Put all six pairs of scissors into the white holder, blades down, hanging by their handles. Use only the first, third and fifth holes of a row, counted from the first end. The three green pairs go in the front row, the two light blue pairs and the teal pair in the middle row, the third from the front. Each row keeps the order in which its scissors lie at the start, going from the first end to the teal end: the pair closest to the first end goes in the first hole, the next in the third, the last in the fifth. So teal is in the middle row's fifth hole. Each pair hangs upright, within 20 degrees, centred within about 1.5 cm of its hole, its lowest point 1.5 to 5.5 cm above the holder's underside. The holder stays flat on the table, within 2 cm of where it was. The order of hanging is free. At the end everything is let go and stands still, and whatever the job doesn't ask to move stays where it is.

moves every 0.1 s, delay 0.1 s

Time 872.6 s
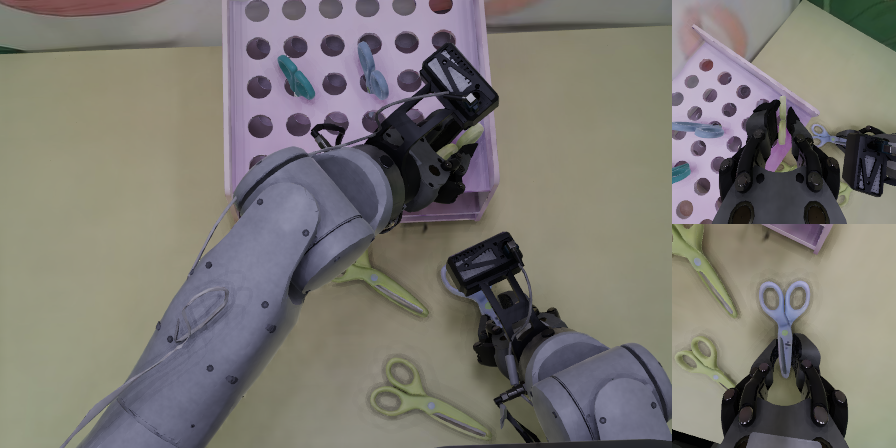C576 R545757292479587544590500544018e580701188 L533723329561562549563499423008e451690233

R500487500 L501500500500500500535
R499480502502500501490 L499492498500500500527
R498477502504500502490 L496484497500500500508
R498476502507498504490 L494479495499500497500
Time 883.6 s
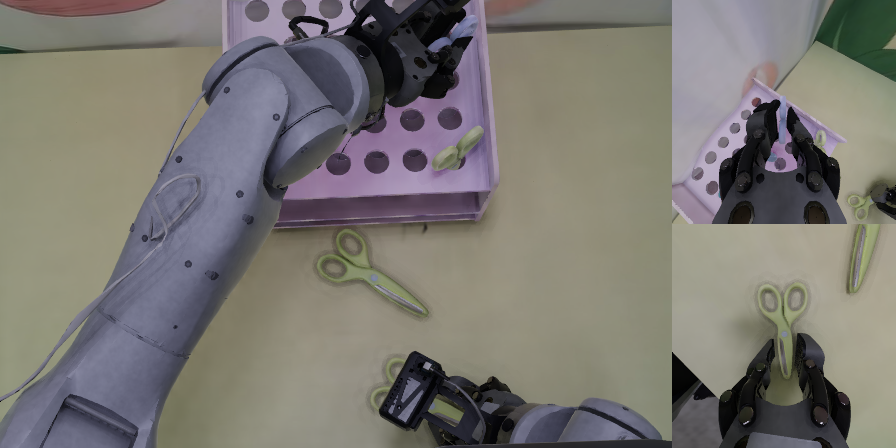C576 R530757266458587525550500587018e595696182 L531708350565556552563500422008e452680249

R501500500500500500484 L504522502497500503493
R500500500500500500484 L503519501497500503493
R500499500500500500484 L502515501
L502513501499500501493
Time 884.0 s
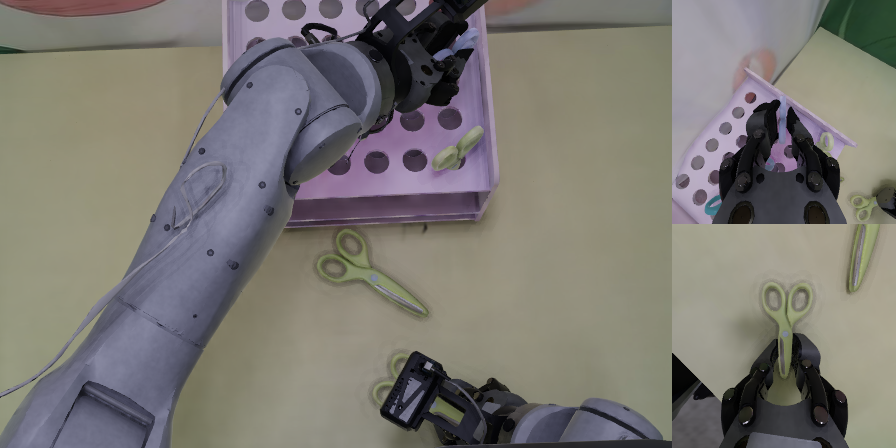C576 R530757266458587525550500587018e595696182 L532715351563559550563499422008e454679250

L500512500
L501509500499501502493
L501507500
L501506500
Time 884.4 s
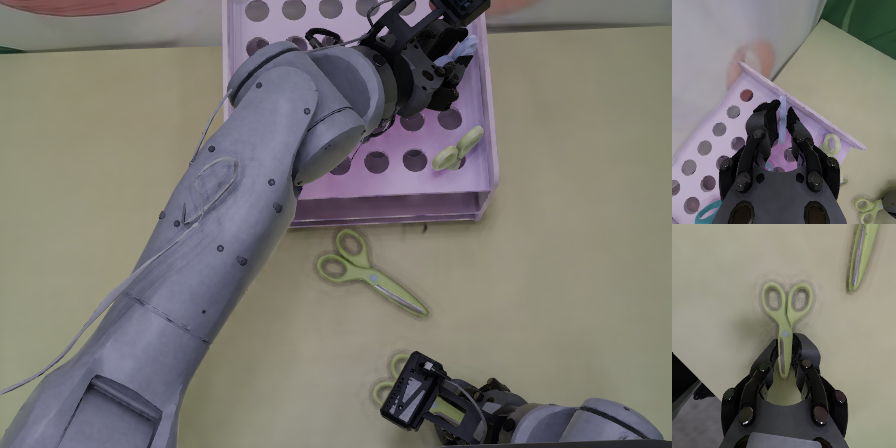C576 R530757266458587525550500587018e595696182 L533720351562561549563499422008e455678251

L500507500
L499508500
L500507500
L500504500
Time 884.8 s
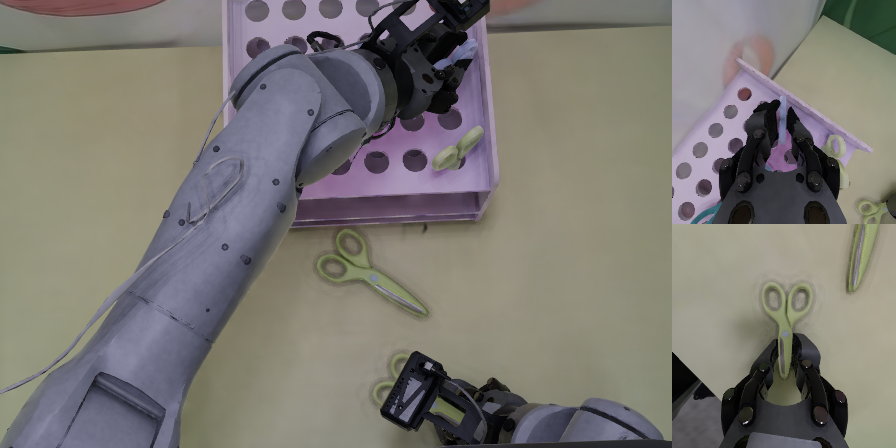C576 R530757266458587525550500587018e595696182 L532722352562561549563499422008e456678251

hold
hold
hold
R500495501 L500500499500500500535
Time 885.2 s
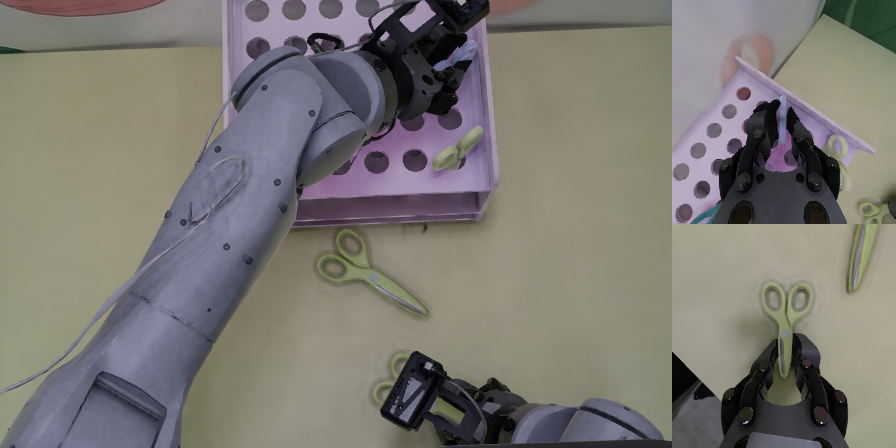C576 R530757266458587525550500587018e595696182 L533723351562561549563499422008e456678251

R499489502 L500500499500500500535
R497478510502501503490 L497491496500499500527
R496471517504501505490 L494482493500499500508
R496469525508503509490 L490478487500500499500
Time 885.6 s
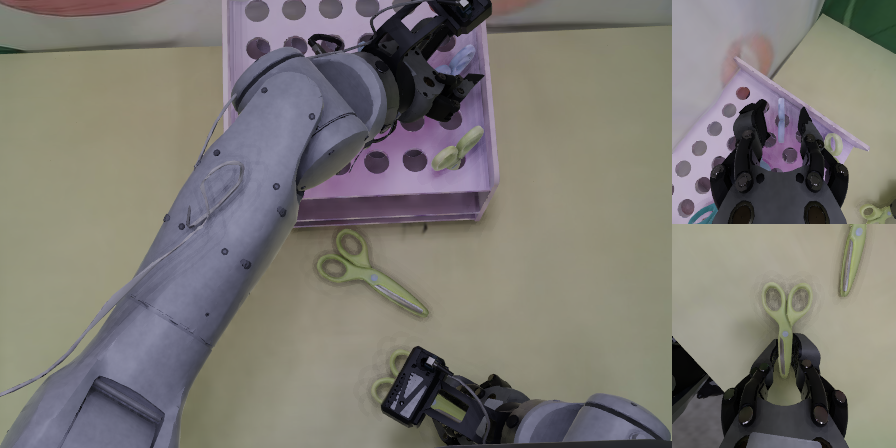C576 R529751267456586525550500587018e595696182 L532720350562562549563500422041e455679250

R495471528511504513490 L487480483499499498500
R499483517507502508490 L490489488
R500487516506502508490 L490492485498499497500
R496480524509503512490 L486491479495499496500
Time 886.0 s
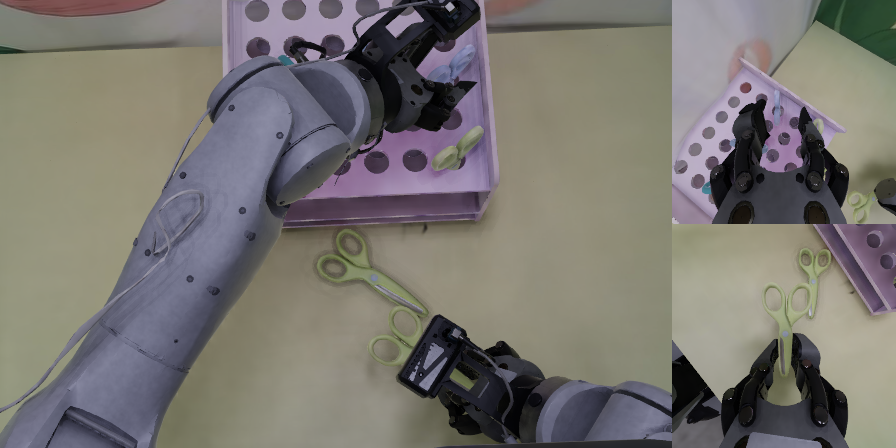C576 R527741277445575537553498584018e595696182 L529713344563561549563497422042e450683246

R500488518506503508490 L488494485497498497500
R499489517507503508490 L488495484496498496500
R496484524510504513490 L487495476493498494500
R497485526510504514490 L483495473491496492500
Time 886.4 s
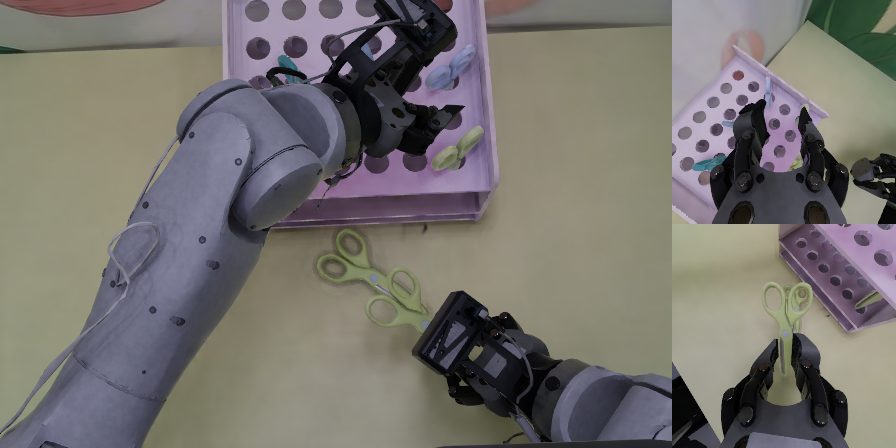C576 R525732287435557549558497581018e595696182 L524710335566560545564486424042e445687238

R497487525510504514490 L484497472490496491500
R497488525511505514490 L483499471489496491500
R497489523511505514490 L483500471489496491500
R498492520511504515490 L484501471491497491500
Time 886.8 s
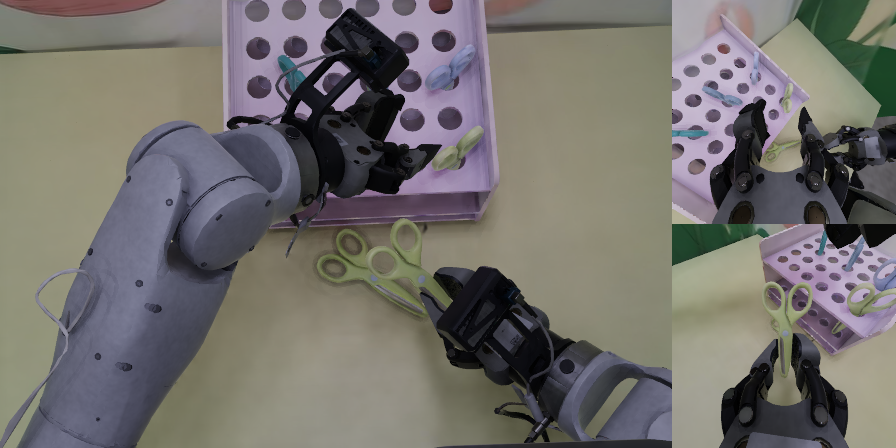C576 R523726296428533561564497577018e593697183 L519709323572557540564467431042e441691228

R498493519511504515490 L484502471492497492500e496510469
R499496517510505514490 L485503472492497494500e497509470
R497496515511504514490 L488503472494497495500
R497499511508503510490 L493504475496499497500
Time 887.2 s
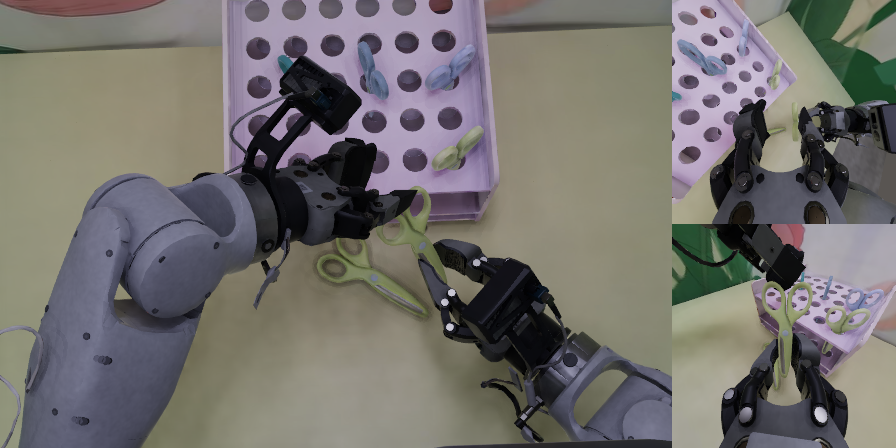C576 R523723303427506568569499573017e590698186 L514709311576554537563454437042e439695218

R498500510504502506490 L496507477497499498500
R498499506502501503490 L498504487
R498499503 L503503499
L508501507
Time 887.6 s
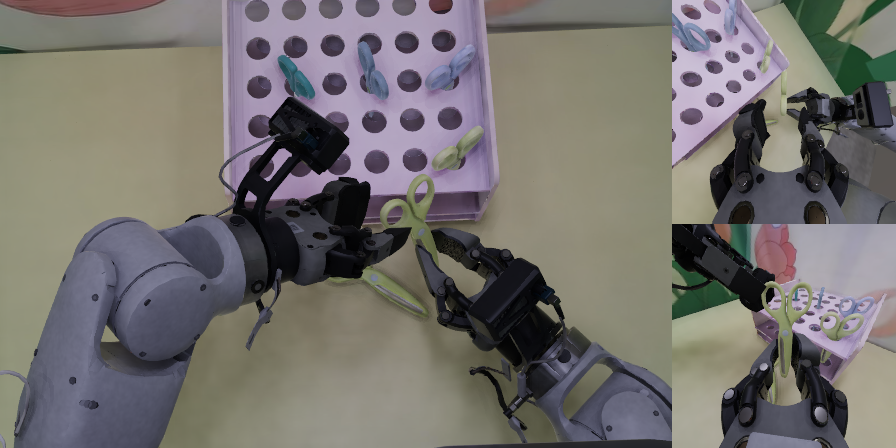C576 R522723305429500570570501571017e589699188 L513711306577553536563451439042e439696212

L510500507
L508499506
L506499506
L506499505
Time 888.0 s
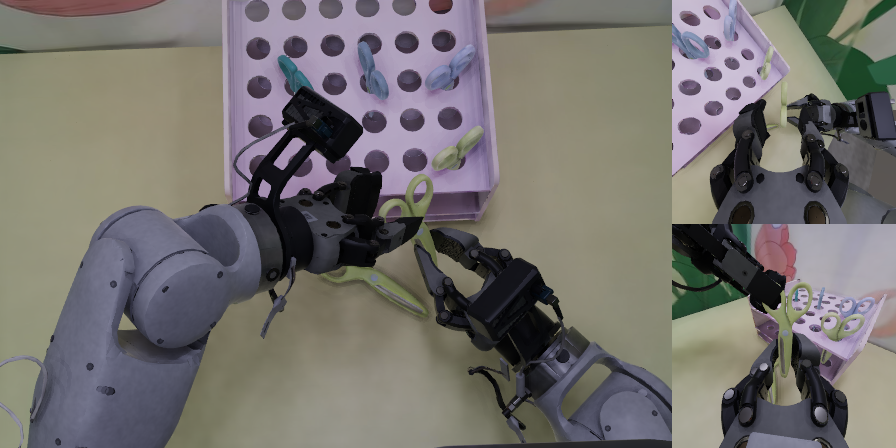C576 R522723305429499570570500571017e588699188 L517711309577553536562451439042e441696215

L505500504
L504500504
L504500505
L504499505
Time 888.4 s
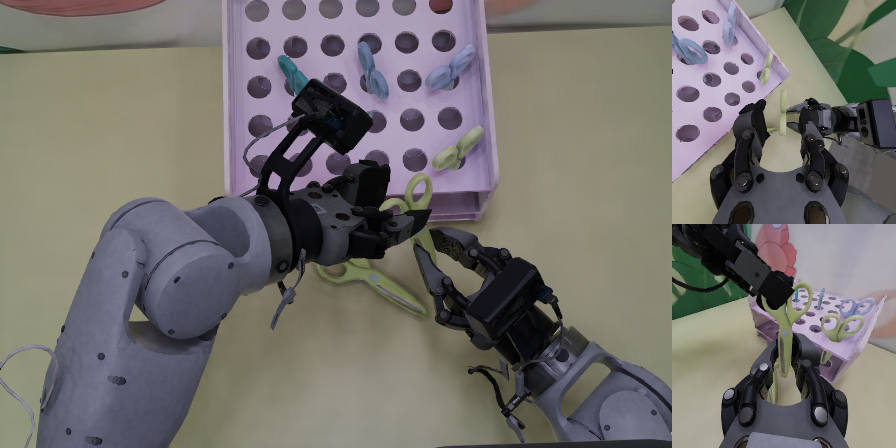C576 R522723305429499570570500571017e588700188 L518712310577553536562451439042e442695216

L503499503
hold
hold
hold
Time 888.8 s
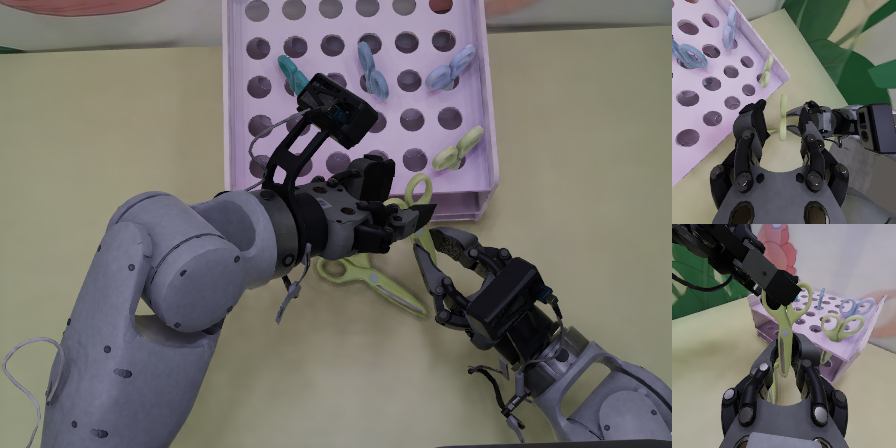C576 R522723305429499570570500571017e588700188 L519711311577553536562451439042e442695217

hold
L501500500500500500460
L501500501500500500460
L501500501500500500472
L500500500500500500492
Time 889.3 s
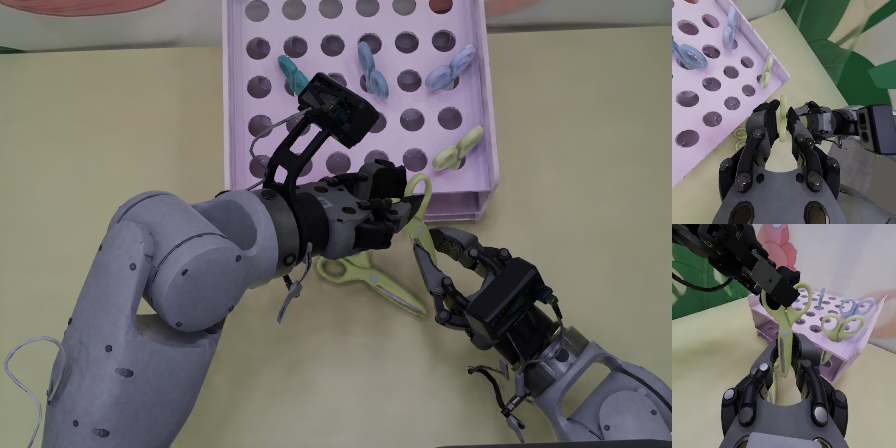C576 R522723305429499570570500571018e588700188 L519712311576554536563452439008e443695217

L501500500500500500493
L501500500500500500493
R500500500500500500526 L501500500500500500493
R500500500500500500526
R500500500500500500520
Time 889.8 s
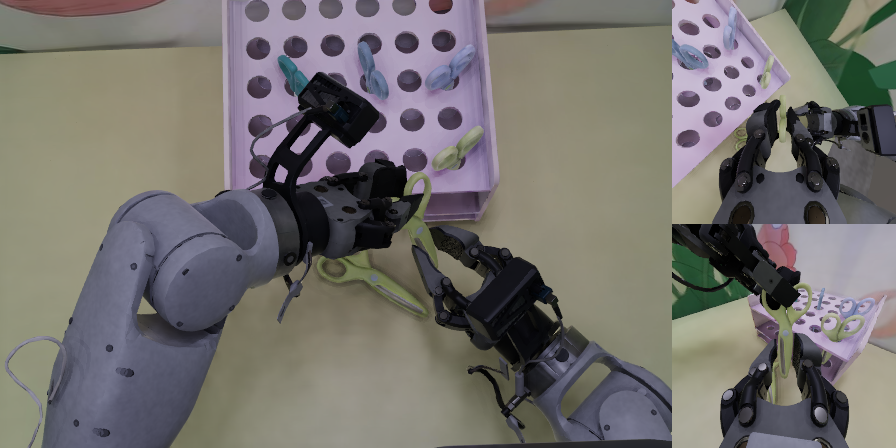C576 R522723305429499570570500571038e588700188 L520712311576554536563451439008e443695218

hold
hold
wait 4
R506500495
R511500489
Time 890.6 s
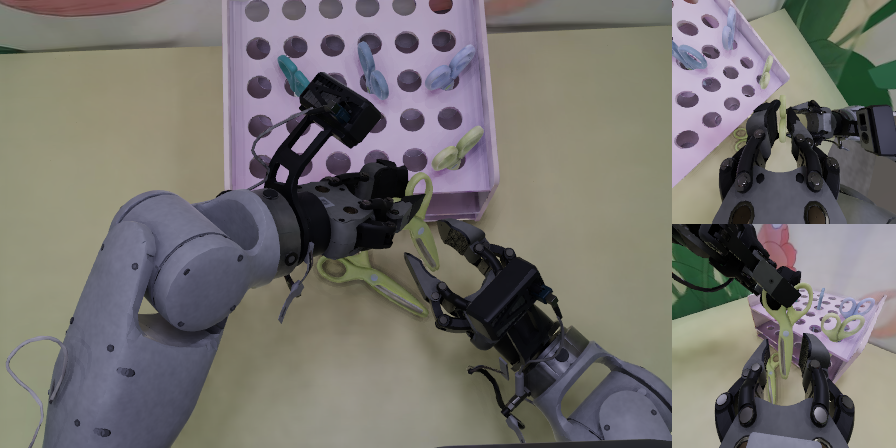C576 R522722305429499570570500571042e589699187 L520712311576554536563451439008e443695218

R515502485498500498500 L498495502501499501493
R515503484496499496500 L498490504502498502493
R508507486492498491500 L498487506504497504493
R502512488489498487500 L498488506505495506493
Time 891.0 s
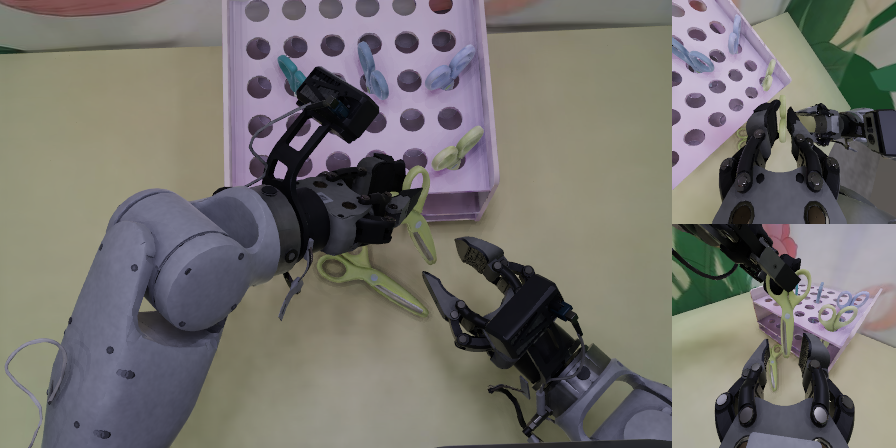C576 R527725300428509569569500572042e592697183 L518709313573555540566455440008e443695218

R494511493489498487500 L498488506507493508493
R490512498489498487500 L499488506509492510493
R487511502488498487500 L500488505510491511493
R486509504489498487500 L500488505510491511493
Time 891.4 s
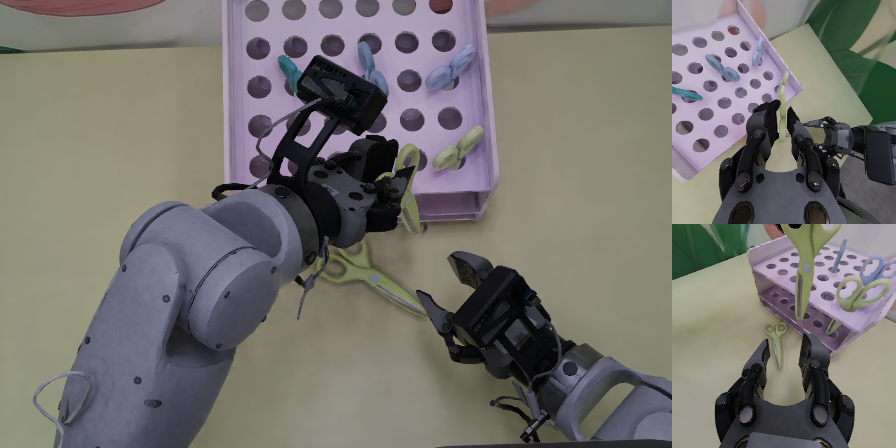C576 R524732298431537562567499574042e591698184 L516704317558559556580473446008e444695218

R486508505489498487500 L500489505510491511493
R485508504489498487500 L500490507509491510493
R485508505489498487500 L500490507508494508493
R486509505489498487500 L499491508506495507493
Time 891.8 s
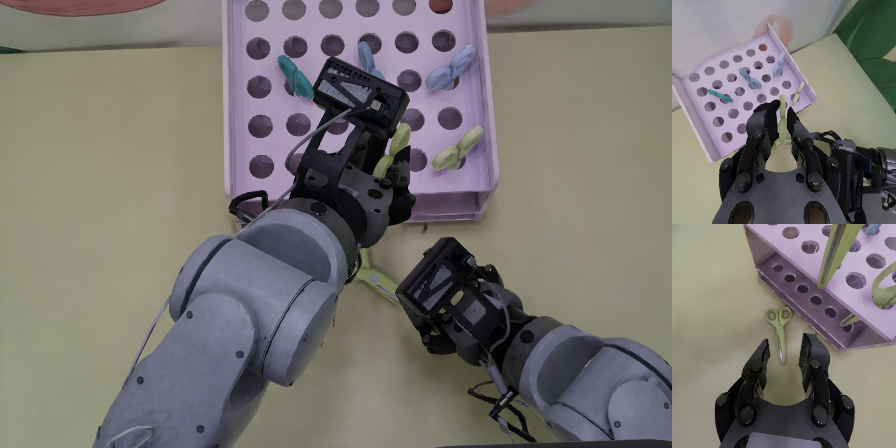C576 R519738298440561552565499576042e585701192 L515701321541558570589493454008e445695219

R487511505488498487500 L497493510504496505493
R487512505488497487500 L498494510502498503493
R488511505489497488500 L497498511
R490510505491498490500 L497499510
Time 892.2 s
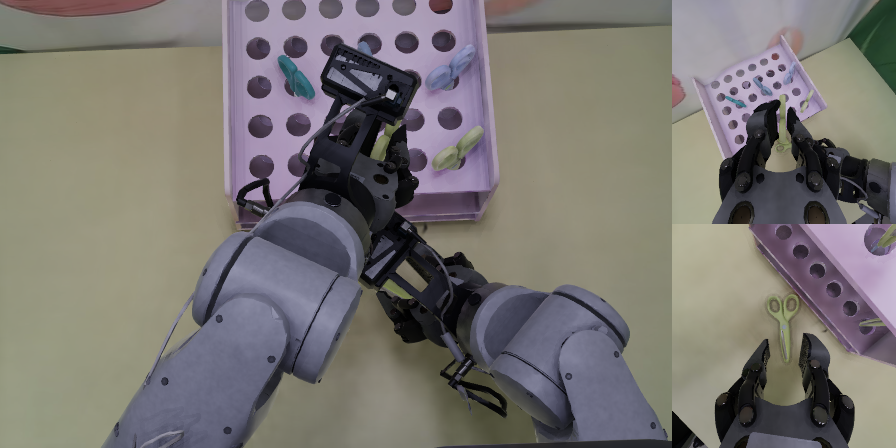C576 R516744299454580537562500578042e578702203 L514698325535558574591499458008e446694222

R492507504494499493500 L497500508
R495506502496499495500 L498501505
R497506501497500497500 L499502503
R498507501498500498500 L499503502
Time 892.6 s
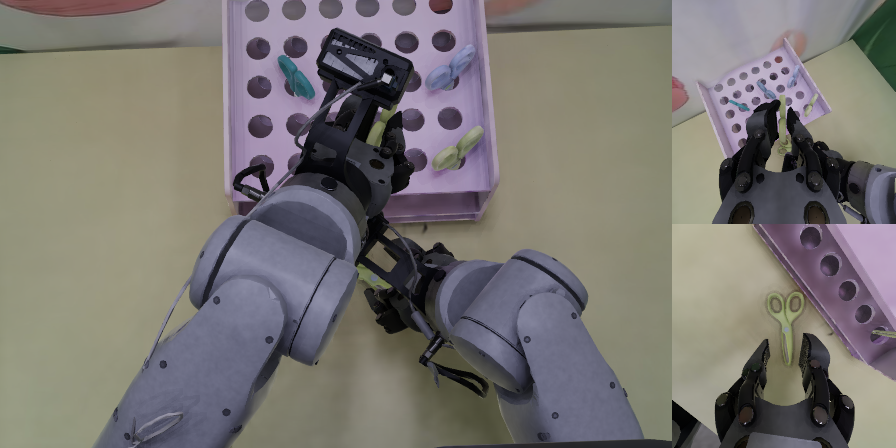C576 R514747300460586531561500579042e573702210 L513699327534558574591499458008e446694224

R498506501499500498500 L499502502
R499506501 L499502501
R498506500
R499506500
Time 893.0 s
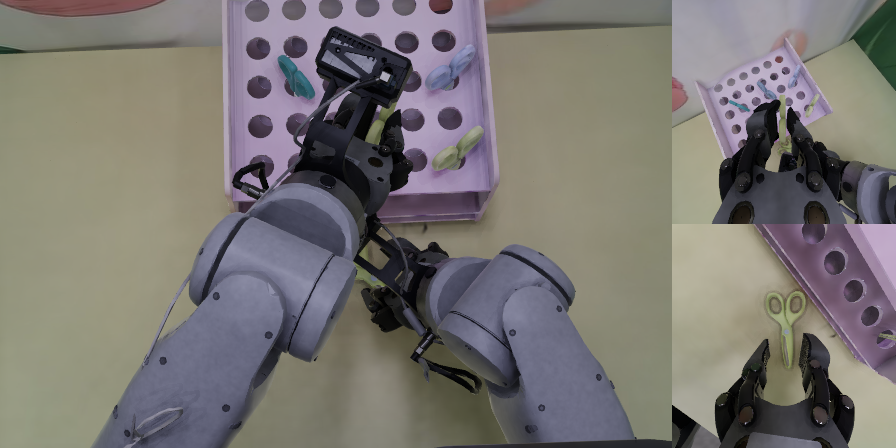C576 R513750300462587530561500579042e572702211 L513699328535558574591499458008e446694224

R500503500e505500503
Re505500503
hold
hold
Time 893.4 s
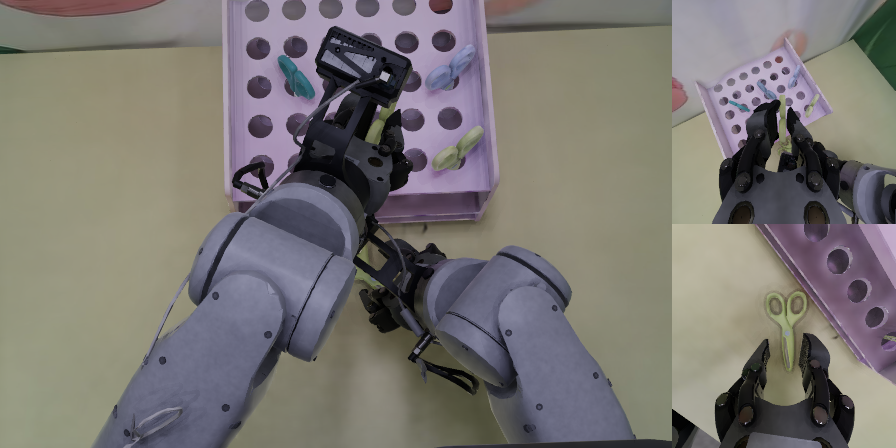C576 R513751300462587530561500579042e573702212 L512699328535558574591499458008e446694224

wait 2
R502503499 L500501500
R503505499 L500502501
R504507498 L500503501
R505508497 L499503500
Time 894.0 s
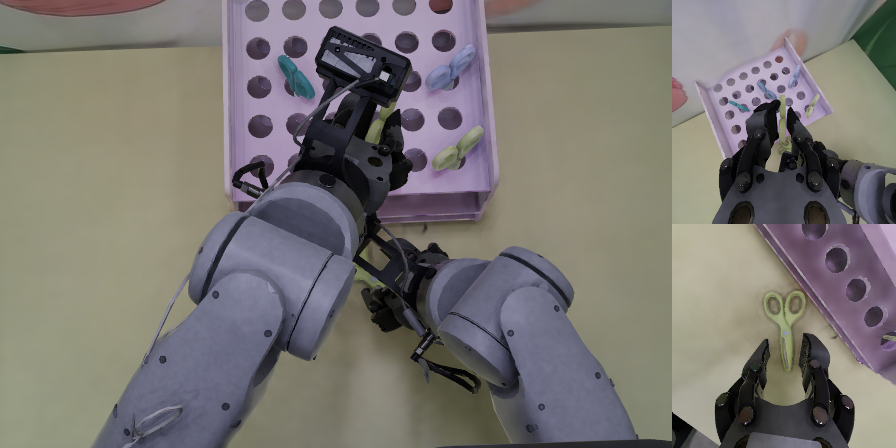C576 R513752301461587530561500579042e574702212 L512700328535558574591499458008e446694223

R504506498 L499503500
R503506498 L500504500
R502507499 L500506500
R502509498 L500507500
